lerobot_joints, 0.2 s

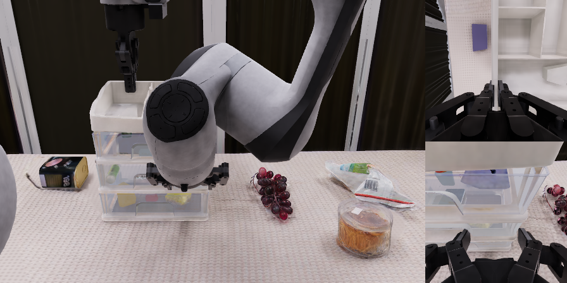R joints 1 19 36 -140 -116 141 96, 462 40 84, 73 -2 -69, -3 -100 0, 66. L joints -4 17 -4 -104 1 120 37, 624 162 235, -1 0 -100, -100 2 1, 5. Camera -180 22 445, 92 -4 -40, -4 -100 0
{"right_j1.pos": 1.4, "right_j2.pos": 18.7, "right_j3.pos": 35.9, "right_j4.pos": -139.5, "right_j5.pos": -116.3, "right_j6.pos": 141.4, "right_j7.pos": 96.1, "right_grip.pos": 77, "left_j1.pos": -4.3, "left_j2.pos": 17.1, "left_j3.pos": -3.8, "left_j4.pos": -103.5, "left_j5.pos": 1.3, "left_j6.pos": 120.2, "left_j7.pos": 37.4, "left_grip.pos": 6}

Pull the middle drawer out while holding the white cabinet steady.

{"right_j1.pos": 1.5, "right_j2.pos": 18.2, "right_j3.pos": 36.2, "right_j4.pos": -140.3, "right_j5.pos": -116.1, "right_j6.pos": 141.2, "right_j7.pos": 96.6, "right_grip.pos": 30, "left_j1.pos": -4.3, "left_j2.pos": 17.1, "left_j3.pos": -3.8, "left_j4.pos": -103.5, "left_j5.pos": 1.3, "left_j6.pos": 120.2, "left_j7.pos": 37.4, "left_grip.pos": 0}
